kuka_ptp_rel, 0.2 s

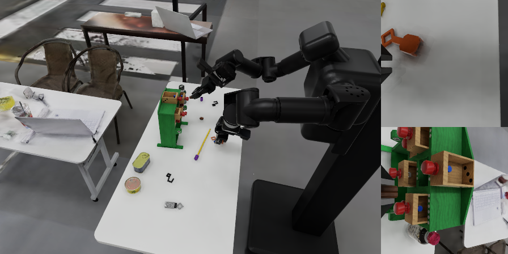R joints -41 -21 31 -101 -94 62 -73, 562 -81 269, 70 9 -71, 13 -99 0, 16. L joints -92 14 -139 -97 -14 11 -26, 412 0 39, 23 -26 -94, -4 96 -27, 9. Camera 330 950 1042, 17 -70 -69, -97 -24 0

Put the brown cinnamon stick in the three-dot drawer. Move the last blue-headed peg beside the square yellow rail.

R: PTP_REL {A1 -4.27, A2 3.34, A3 0.22, A4 5.12, A5 -1.39, A6 1.00, A7 -2.02}
R: GRIP(0.0)
L: PTP_REL {A1 -2.32, A2 -3.63, A3 -3.03, A4 2.61, A5 -16.74, A6 -10.30, A7 2.24}
L: GRIP(0.0)
